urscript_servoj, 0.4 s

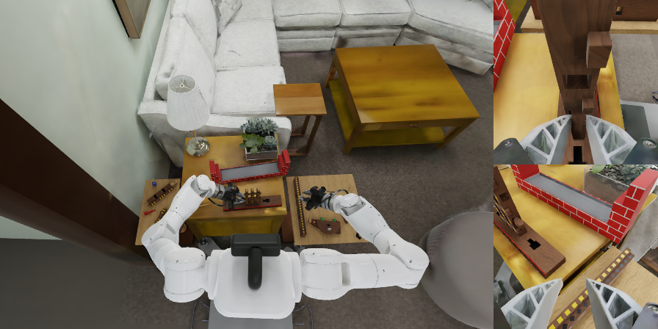R joints -69 -13 36 -93 51 3 28, 419 -271 150, 49 55 -68, 74 -67 -1, 31. L joints 58 -54 -41 -68 -9 6 -59, 434 42 78, 5 -71 -71, -100 -8 1, 13. Camera -98 8 1389, 50 1 -87, 0 -100 -1
servoj([-1.2125, -0.2200, 0.6209, -1.6306, 0.8940, 0.0514, 0.4872]) # right
rq_move(182) # right
servoj([1.0174, -0.9489, -0.7089, -1.1907, -0.1655, 0.1063, -1.0277]) # left
rq_move(225) # left

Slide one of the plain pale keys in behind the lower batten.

rq_move(184) # right
servoj([1.0312, -0.9356, -0.7106, -1.2115, -0.1686, 0.1084, -1.0213]) # left
rq_move(255) # left
